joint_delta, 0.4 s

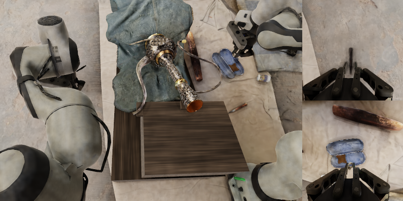R joints 118 -46 -118 -119 -56 129 -75, 564 -500 62, -1 0 -100, 95 31 -1, 20. L joints 75 -70 -104 -129 -75 101 -149, 378 245 19, -24 6 -97, 23 97 1, 30. Camera -1 -2 885, 37 -10 -92, -4 -100 9

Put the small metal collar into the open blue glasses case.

R537481468508478520532480 L500500500500500500500499
